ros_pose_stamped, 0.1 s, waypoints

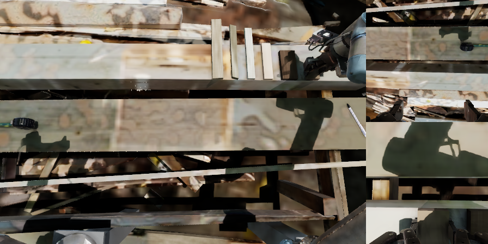R 656 -429 731, -1 4 -100, -4 100 4, 46. L 371 446 1173, 48 -1 -88, -2 100 -2, 88. Camera 261 47 1548, 23 2 -97, 2 -100 -1
right_pose: {position: {x: 0.6562, y: -0.4288, z: 0.7314}, orientation: {x: 0.018, y: -1.000, z: -0.019, w: 0.006}}
right_gripper: {position: 0.0456}
left_pose: {position: {x: 0.3709, y: 0.4459, z: 1.1734}, orientation: {x: -0.011, y: 0.969, z: -0.009, w: 0.247}}
left_gripper: {position: 0.0875}

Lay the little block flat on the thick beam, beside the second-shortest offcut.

right_pose: {position: {x: 0.6563, y: -0.4271, z: 0.7276}, orientation: {x: 0.014, y: -1.000, z: -0.019, w: 0.002}}
right_gripper: {position: 0.0588}
left_gripper: {position: 0.0876}
